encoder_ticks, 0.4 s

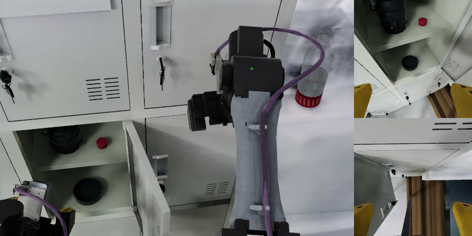R joints -12 77 97 -82 -5 -11, 277 -275 524, 48 -1 -88, 0 -100 1, 93. L joints -25 61 6 26 -3 -1, 268 114 285, 82 -32 -48, -37 -93 -1, 93. Camera -230 -77 1112, 66 -13 -74, -16 -99 3
1907,2921,3154,1112,1987,1924,93,1759,2742,2119,2345,2009,2037,93

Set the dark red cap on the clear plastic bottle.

1907,2921,3154,1112,1987,1924,93,1702,2780,2111,2461,1940,2001,93
